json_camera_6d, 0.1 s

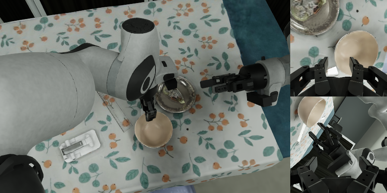R 176 -27 752, -98 20 -9, 13 19 -97, 85. L 4 43 834, 6 59 80, 30 76 -58, 45. Camera 866, 0 -41 -91
{"right": {"position": [0.176, -0.027, 0.752], "rotation": [0.181, 0.961, 0.209, 0.128, 0.188, -0.974], "gripper": 0.085}, "left": {"position": [0.004, 0.043, 0.834], "rotation": [0.953, -0.272, 0.134, 0.298, 0.757, -0.582], "gripper": 0.045}}

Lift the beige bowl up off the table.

{"right": {"position": [0.176, -0.027, 0.752], "rotation": [0.181, 0.961, 0.209, 0.128, 0.188, -0.974], "gripper": 0.085}, "left": {"position": [0.011, 0.050, 0.857], "rotation": [0.952, -0.281, 0.121, 0.299, 0.766, -0.569], "gripper": 0.041}}
